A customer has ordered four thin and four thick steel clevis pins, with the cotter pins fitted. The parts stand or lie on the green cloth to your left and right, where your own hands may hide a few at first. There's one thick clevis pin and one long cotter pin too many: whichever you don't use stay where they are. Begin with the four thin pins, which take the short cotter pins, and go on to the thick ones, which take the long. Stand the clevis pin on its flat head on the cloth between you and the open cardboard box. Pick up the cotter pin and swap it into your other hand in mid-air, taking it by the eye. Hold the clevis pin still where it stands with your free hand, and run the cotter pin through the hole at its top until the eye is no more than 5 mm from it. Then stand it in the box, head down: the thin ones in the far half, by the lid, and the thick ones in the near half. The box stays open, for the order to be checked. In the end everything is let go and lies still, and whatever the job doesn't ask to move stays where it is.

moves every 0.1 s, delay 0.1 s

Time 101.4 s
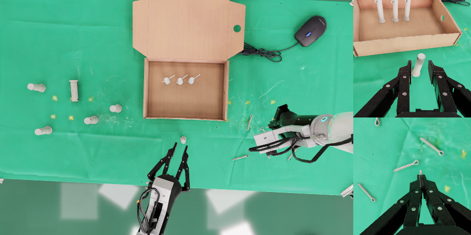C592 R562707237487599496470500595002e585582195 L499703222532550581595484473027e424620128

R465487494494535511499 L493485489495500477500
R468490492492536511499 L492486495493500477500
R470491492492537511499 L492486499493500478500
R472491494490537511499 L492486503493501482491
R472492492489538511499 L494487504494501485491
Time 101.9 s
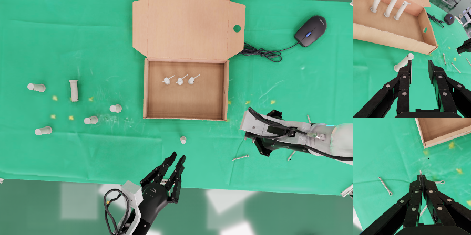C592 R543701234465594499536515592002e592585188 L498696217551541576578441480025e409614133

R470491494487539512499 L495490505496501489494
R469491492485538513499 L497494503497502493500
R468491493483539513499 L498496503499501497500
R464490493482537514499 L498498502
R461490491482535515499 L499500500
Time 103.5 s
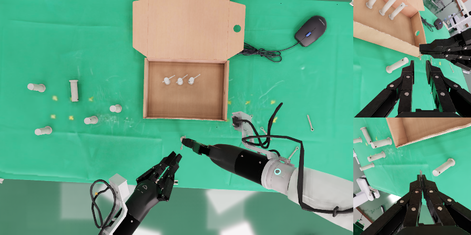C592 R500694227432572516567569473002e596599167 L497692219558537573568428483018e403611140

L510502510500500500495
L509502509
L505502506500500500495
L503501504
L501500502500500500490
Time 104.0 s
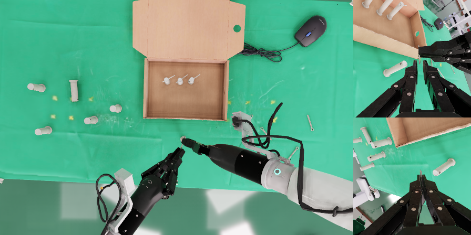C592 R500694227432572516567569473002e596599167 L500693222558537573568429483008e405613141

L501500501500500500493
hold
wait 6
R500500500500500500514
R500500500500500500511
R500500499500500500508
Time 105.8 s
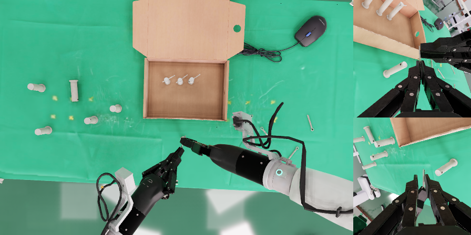C592 R501691228430570517565572475012e596600165 L500693222558538573568429483001e405613142

R517498488510498502500
R511512485517495499500
R506525482522494495500
R498530479528492488537
R494531481533491483537
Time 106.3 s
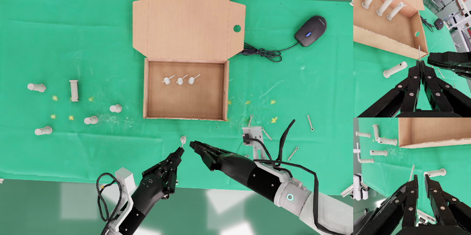C592 R507695225431564533570571508017e599603148 L500693222558538573568429483002e405613142

R491526484531491481525
R491524487526494481508
R488517495526494481500
R486517499523495482500
R485512506520497485500e468515492
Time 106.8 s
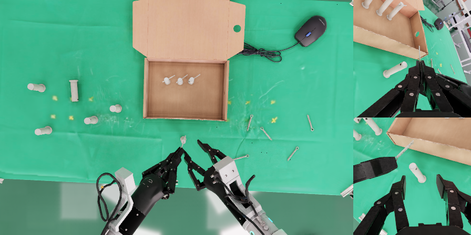C592 R505707222447561559583526549049e589610127 L500693222558538573568429483002e405613142

R485507513519498487500
R487502513514500493500
R488500511508502498500
R494497509504502500482
R495497504501501501482
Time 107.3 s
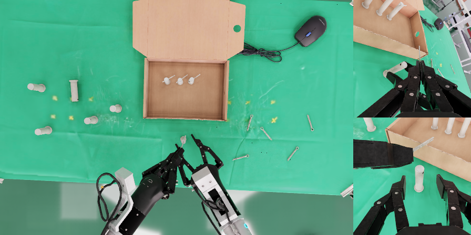C592 R501710227455553572585501552046e577616126 L500693222558538573568429483002e405613142

R498499501501500500488
hold
hold
R498499501
hold
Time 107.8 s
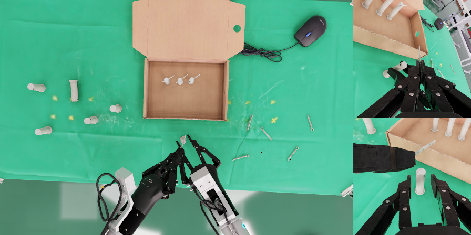C592 R500710227456552573586500552032e576616126 L500693222558538573568429483002e405613142

R499500500500500500485
R499500500500500500484
R500501500500500500473
R500501500500500500481e503500504
R500500500500500500489
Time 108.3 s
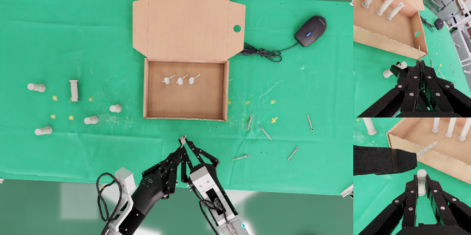C592 R499710227455552573585501552012e575617126 L500693222558538573568429483002e405613142

R502500501500500500488
R502500501500500500488
R501497500
R500494500
R501496499499498500490
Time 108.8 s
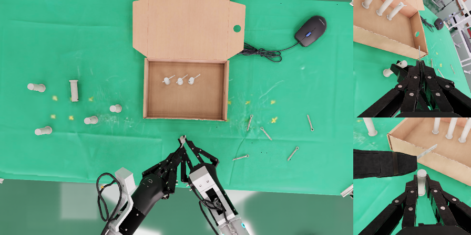C592 R499709228455551573585500552012e577616128 L500693222558538573568429483002e405613142

R501501497499496500490
R502502499499494499490
R501499502500493499490
R502498503500492499490
R502499502501490499490
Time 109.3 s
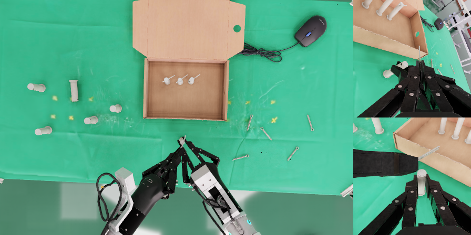C592 R499709226449553568580502559012e583614133 L500693222558538573568429483002e405613142

R503499503501488499490
R504499505501487498490
R506497508502486498490
R505496507503484499490
R504496508504484499490
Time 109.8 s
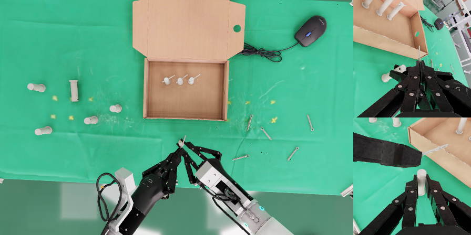C592 R498710224435554554565504576012e591608151 L500693222558538573568429483002e405613142

R502495509504485499490
R499495507503488500490
R497494506502491501490
R496496504501495501490
R496496503
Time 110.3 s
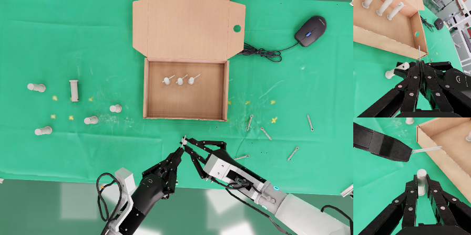C592 R500709226426553541549501587012e589604166 L500693222558538573568429483002e405613142

R497499500
R499501500
R499503500
R497503498
R497502497500500500540
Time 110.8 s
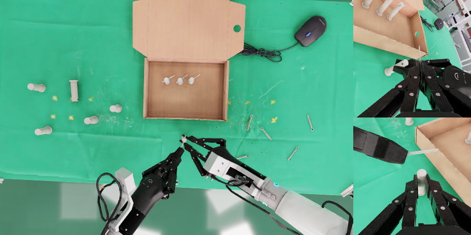C592 R500710227425552541548501588012e587605168 L500693222558538573568429483002e405613142

R497500497500500501540
R500500499500500501534
R500500499500500500514
R498499497
hold
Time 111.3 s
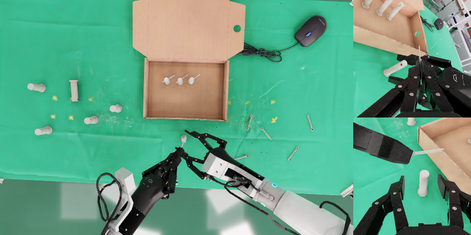C592 R498710226425552540548501588052e586606167 L500693222558538573568429483002e405613142

R504501502
hold
hold
hold
R499501500499504499500
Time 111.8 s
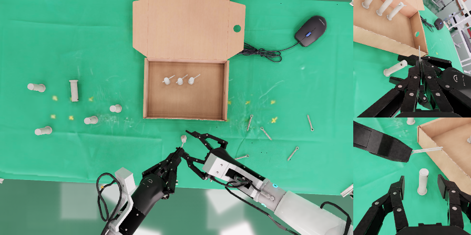C592 R499710226425552541548501588052e587606166 L500693222558538573568429483002e405613142

R500503501499508498500
R503506498497512498500
R506509496496515497500
R504509494495515498500 L499500500501501501499
R503510491495515499500 L498501499502502502499
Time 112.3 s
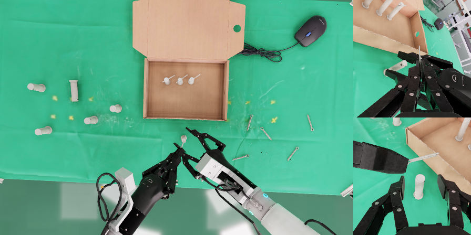C592 R499710229435555553562498578052e590607157 L500693222558537573568429483002e405613142

R502510491496514499500 L496502498504504505499
R497509488495512501500 L494502498506506507499
R496507489496507501478 L492503497507507508499
R496504492498503501478 L490504496508508509499
R497502496499501501470 L489505495509509511499
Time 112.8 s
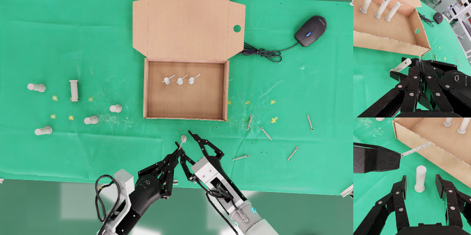C592 R500713228447559561575500566040e585613138 L498695220560537570573438470002e404612143

R499501499500500500482e501499504 L487505496510510512499
R500501499500500500474 L487505496511511512499
R501500501500500500481 L486506496512512514499
R502498501500500500489 L487506495512513514499
R501495500500500500488 L487506495512513513499
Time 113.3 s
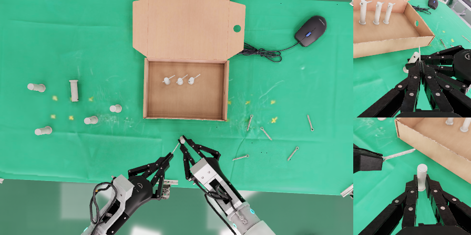C592 R499713227447559561576501565012e586613139 L492698217565539565576463446002e400609145

R500496500500497500488 L486506496512513513499
R499500497499495500490 L487506496511513512499
R502500501501492498490e515489529 L487506496509511510499
R503497505502491499490 L488506498508508509499
R504498505502489499490 L492506498506507507499
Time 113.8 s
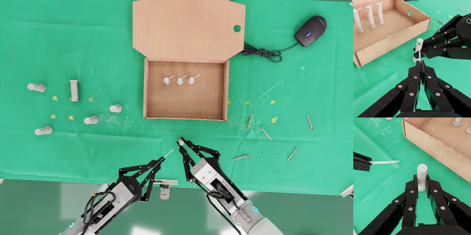C592 R498713225442559556570503571012e589610146 L486701214570542558567490427002e397606149

R505497509503489499490 L495507497504506506499
R504496510503490498490 L498506501503504504499
R502495508503492499490 L501506502501503502499
R502496506502496500490 L503504502501503501499
R502498504 L505501502
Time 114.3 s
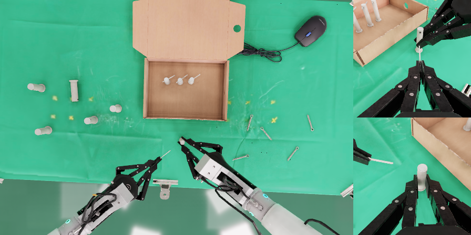C592 R499713226434559547559502581013e592605162 L484705214571545554561499421002e397606151

R499500502 L503500501
R500502501 L503500500
R499502500
R499502501
L501499499
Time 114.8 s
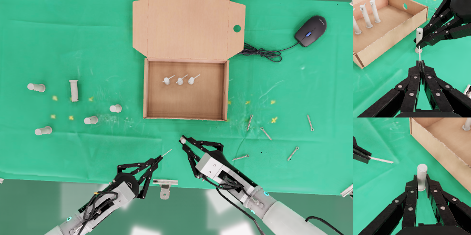C592 R499714227434559547558501581013e591605163 L485705214571545554561500421002e398607152

hold
hold
hold
hold
hold
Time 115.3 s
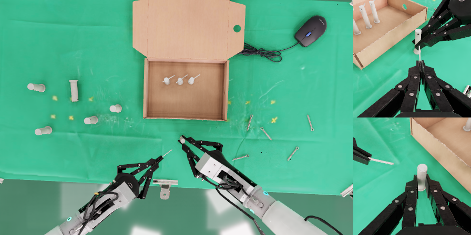C592 R499714227433558547558501581013e591605163 L485705214571545554560500420002e398607152

hold
R501502500
hold
hold
hold
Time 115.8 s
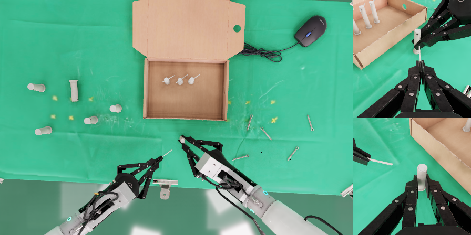C592 R499714227433558547558501581013e590605163 L485705214571545554560500420002e398607152

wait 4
L504500504500501501499
L507500507
L510499512500503500499
L512500514500504500499
L511498514
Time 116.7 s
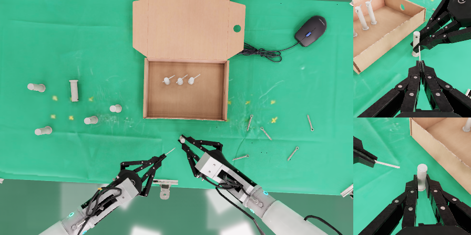C592 R499714227433558547558501581013e590605163 L488705216573545551558499419002e399606155

L508498508
L504501502
L503501501
L502501501
hold
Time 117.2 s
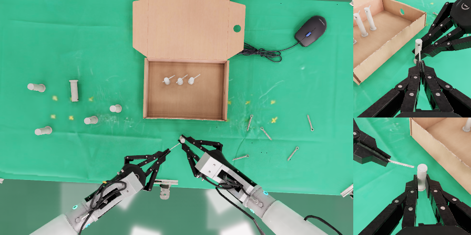C592 R499714227433558547558501581013e590605163 L490704219574545551557500418002e400606158

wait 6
L500500501
hold
L501500501
hold
L501500501
L501500502
hold
L501500501
L501500500
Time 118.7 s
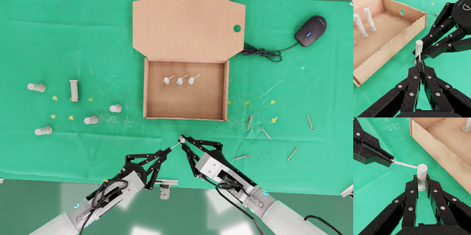C592 R499714227433558547558501581013e590605163 L491705220573545551557500418002e401607158

L502500501
L503499501
L502499501
L502499501
L502498501
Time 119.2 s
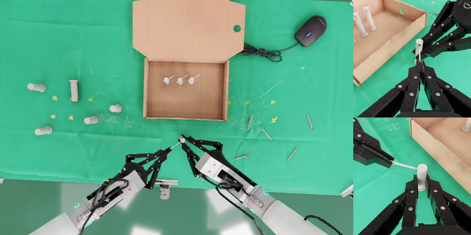C592 R499714227433558547558501581013e590605163 L491705220573546551557500418002e401606158

L502498500
L502498500
L502498500
L502498500
L502498500
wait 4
L498500500
L496499499
L496500498
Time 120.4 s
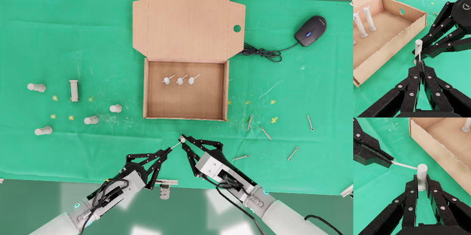C592 R499714227433558547558501581013e590605163 L491705220573545551557500418002e401607158

L496501497
L497502498
L498503498
L498504498
L498504498
L499503499
L499503499
L500503499
L500502499
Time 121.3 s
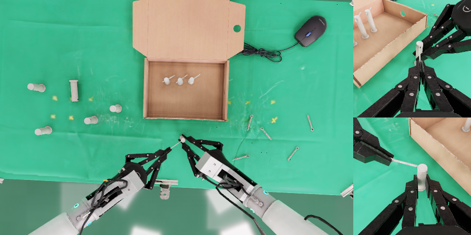C592 R499714227434558547558501581013e590605163 L491704221574545551557500418002e401606158

L501502500
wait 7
L496499498
L491499495
L485500491
L480503487
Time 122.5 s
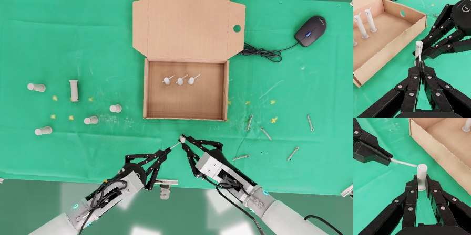C592 R499714227433558547558501581013e590605163 L490704220574544551557500418002e400606158

L481504486
L484503487
L491502491
L495503494
L497502497
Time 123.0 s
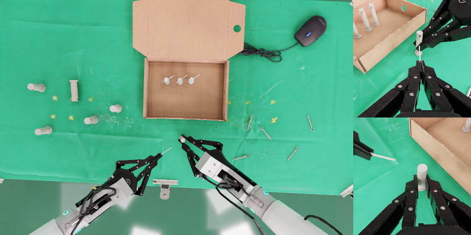C592 R499714227433558547558501581013e590605163 L484704216574545551557500418002e398606156

L498502497
L498502497
L498501497
L498501497
L499501498
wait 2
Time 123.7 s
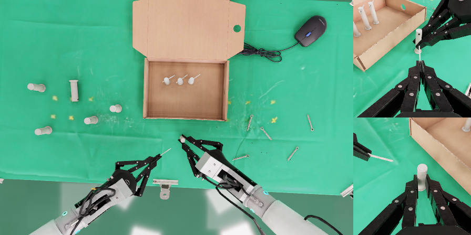C592 R499714227433558547558501581013e590605163 L484705215573545551557500418002e398606155

hold
L504500502
L509500505
L514500510
L517498515
L514497513
L509497510
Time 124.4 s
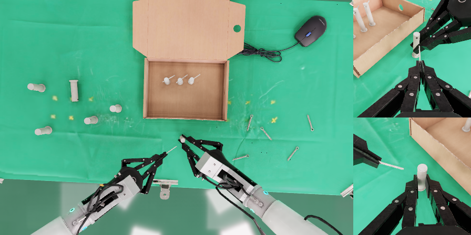C592 R499714227433558547558501581013e590605163 L489705217574546550556500417002e400606157

L504499507
L503498506
L502498505
L501498504
L500498504
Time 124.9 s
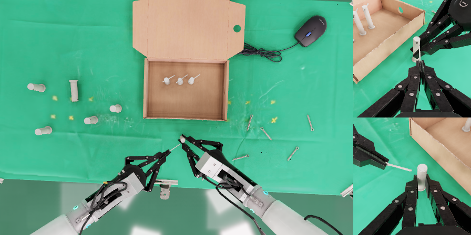C592 R499714227433558547558501581013e590605163 L491705219574545550556500417002e400606158

L500499504
L500499503
L500499502
hold
hold
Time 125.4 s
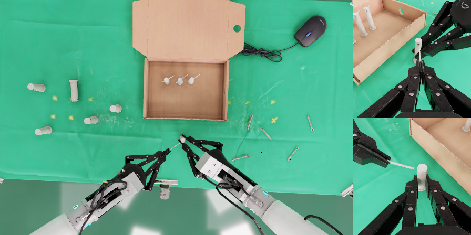C592 R499714227433558547558501581013e590605163 L490705220573545551557500418002e400606158

hold
L501500501
hold
L501499501
L501500501
hold
L501500501
hold
L501500501
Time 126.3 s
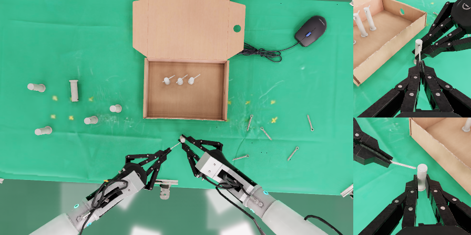C592 R499714227433558547558501581013e590605163 L491705220573545551557500418002e401606158

L501500501
L502500501
L502500502
L502500501
hold
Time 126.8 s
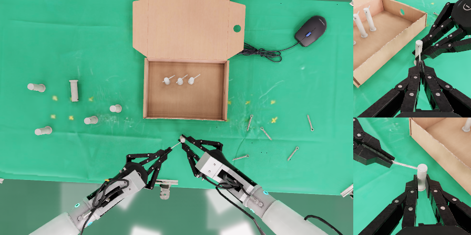C592 R499714227433558547558501581013e590605163 L491705220573545551557500418002e401606159

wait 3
L501500501
L503500502
L506500504
L508500505
L509500506
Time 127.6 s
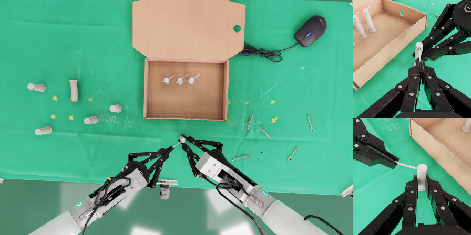C592 R499714227433558547558501581013e590605163 L493705222573545551557500418002e402607159

L509499506
L509499506
L509500506
L508500505
L506499503
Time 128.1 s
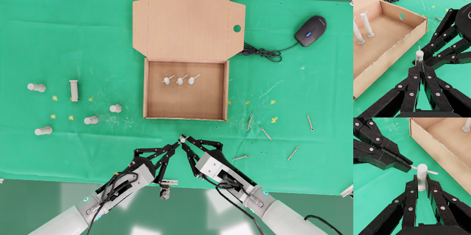C592 R499714227433558547558501581013e590605163 L497705224573545551557500418002e403607161

L503499502
L501500501
hold
hold
hold
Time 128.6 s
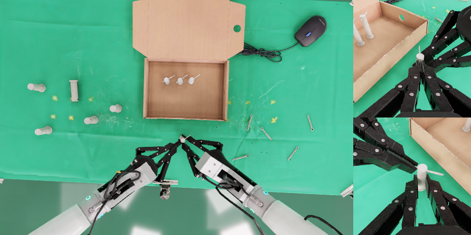C592 R499714227433558547558501581013e590605163 L498705225573545551557500418002e404608162

hold
L500499500500500500514
L500500499500500500509
L500500500500500500506
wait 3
L498500498
L496499497
L493499496501498501500
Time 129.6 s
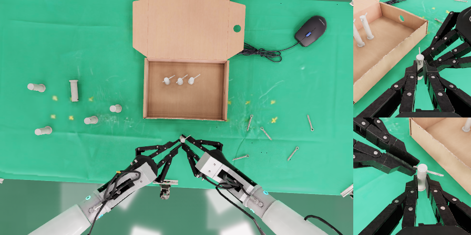C592 R499714227433558547558501581013e590605163 L498704225573545551557500418010e404608161

L492499494501497501500
R500493500501500501490 L484499489500494499500
R500486500503501502490 L476497488500491499500
R501470505504504506490 L462494498500484498500
R500455512504507511490 L450492509500478498500
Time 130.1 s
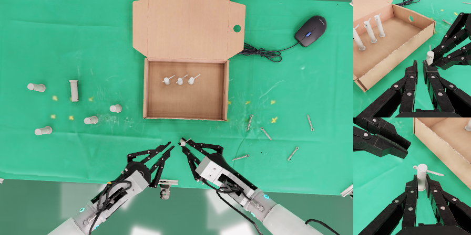C592 R499712225433557547558501581013e592605161 L490701225567542561566503425010e401608152

R506456527502513513490 L444493519500470498500
R512463538499518514490 L447494523499465497500
R514474551497521513490 L452496523498465496527
R516483560496522511490 L456496523497466497527
R515487565500519505490 L465499522496472498518
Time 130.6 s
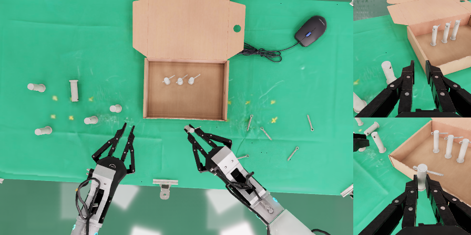C592 R504699239438547563576516563013e594605156 L461695240525539589596504471025e405612134

R514488566505515498490 L476504518495478496505
R513494561505511494490 L489510512495486498500
R511498556505509491490 L499511508494491499500e521509499
R507504544502506492490 L505506504496496499500
R502509532498506496490 L505501502499499497500
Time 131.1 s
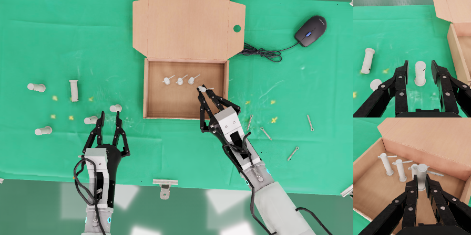C592 R512701266458550576588503547012e583611156 L450698247499546589600503500036e416618130

R501513520497504497490 L503501499
R499510515497505500490
R500508511497504499490
R500504511498505500490
R500503509499504501490e493499510
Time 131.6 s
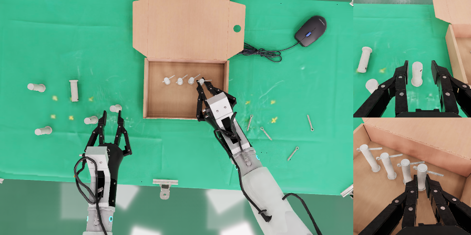C592 R513711270465558573590500543012e574615158 L451698247499547588600501501036e417618130

R501502508e497497512
R500500500500500500490 L500500500
R500500500500500500490
hold
R503500502
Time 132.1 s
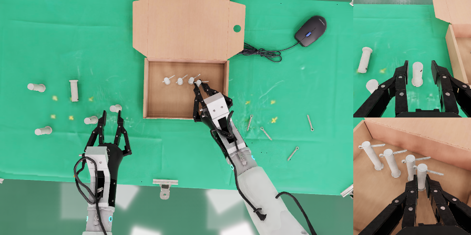C592 R511713269465559572591503542013e572615159 L451698247499547588600501500036e417618130

R503500502
R503500502
R503496502
R503492502501501500490
R504488504
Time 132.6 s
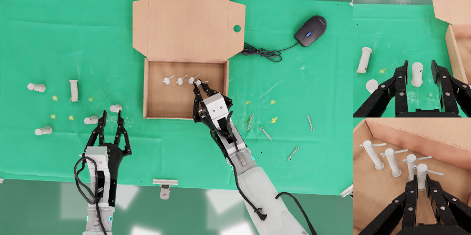C592 R510713268464560572590503543013e573615159 L451698247499547588600501500036e417618130

R507484509503502500490
R512486517504502500490
R514490520504502499490
R511496516503501498490
R504497513503501500490
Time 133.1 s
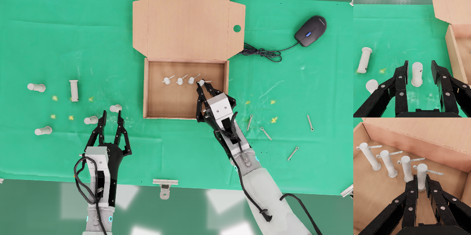C592 R513712269465559573591502542012e574614159 L451698247499547588600501500036e417618130

R502497513504501500490
R501497513504500499490
R501496510
R502495508
R503495506
